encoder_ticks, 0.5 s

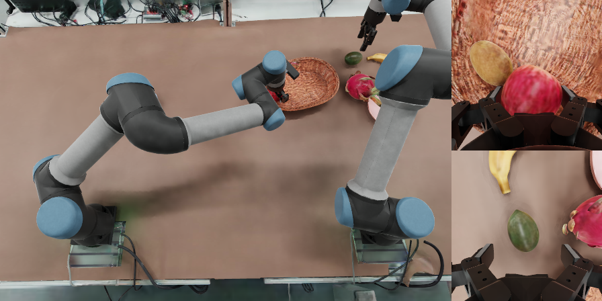R joints -192 -43 57 -92 -91 86, 749 -554 120, -21 3 -98, -97 15 21, 85. L joints -243 -32 55 -127 -84 -9, 544 -182 58, 21 -17 -96, -80 -60 -7, 72. Camera -101 4 1053, 36 3 -93, 0 -100 -3
-139,1561,2693,1006,1018,3032,85,-716,1683,2675,600,1095,1950,72

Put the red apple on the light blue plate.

-139,1561,2693,1006,1018,3032,85,-717,1677,2670,613,1096,1950,29
